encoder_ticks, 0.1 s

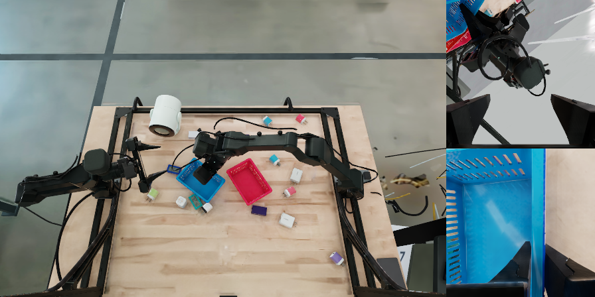R joints -10 136 112 -45 -9 30, 72 76 40, -8 37 -93, 77 -57 -29, 5. L joints 10 0 2 0 -4 35, 54 228 202, 24 -97 4, 79 22 58, 80. Camera -292 21 1027, 43 0 -91, 0 -100 0
1929,3601,3319,1536,1948,2387,5,2167,2046,2067,2049,2005,2451,80

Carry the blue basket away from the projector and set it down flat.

1928,3580,3307,1528,1948,2386,0,2167,2046,2067,2049,2005,2451,80
